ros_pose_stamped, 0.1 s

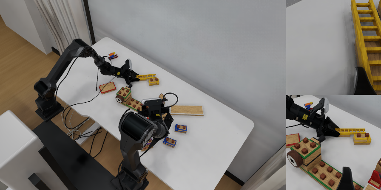R 296 -138 236, 60 71 -36, 76 -64 -1, 53. L 515 153 19, 65 -57 -50, -66 -75 0, 31. Camera -242 -561 1182, 46 40 -79, 66 -75 0
right_pose: {position: {x: 0.2964, y: -0.1381, z: 0.2360}, orientation: {x: -0.749, y: -0.346, z: -0.512, w: 0.240}}
right_gripper: {position: 0.0530}
left_pose: {position: {x: 0.5146, y: 0.1530, z: 0.0187}, orientation: {x: 0.810, y: -0.304, z: 0.469, w: 0.176}}
left_gripper: {position: 0.0311}

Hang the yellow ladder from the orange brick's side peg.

right_pose: {position: {x: 0.3014, y: -0.1410, z: 0.2358}, orientation: {x: -0.755, y: -0.336, z: -0.511, w: 0.236}}
right_gripper: {position: 0.0432}
left_pose: {position: {x: 0.5159, y: 0.1543, z: 0.0244}, orientation: {x: 0.810, y: -0.304, z: 0.469, w: 0.176}}
left_gripper: {position: 0.0000}
